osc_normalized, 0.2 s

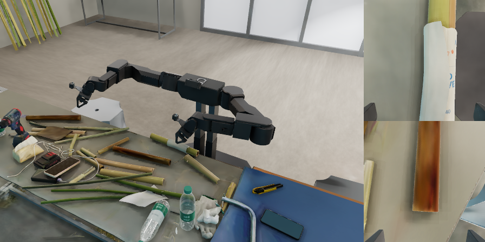R 489 -629 126, 30 -48 -83, -85 -53 0, 61. L 447 58 96, 3 -50 -86, -100 -2 -2, 73. Base. Camera 1524 688 1059, -71 -41 -56, -50 87 0

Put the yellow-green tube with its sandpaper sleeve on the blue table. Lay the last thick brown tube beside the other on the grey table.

[-0.006, -0.042, 0.000, -0.009, -0.003, -0.033, -0.24, -0.003, -0.029, -0.012, -0.002, -0.009, -0.015, -0.48, 0.000, 0.000, 0.000]
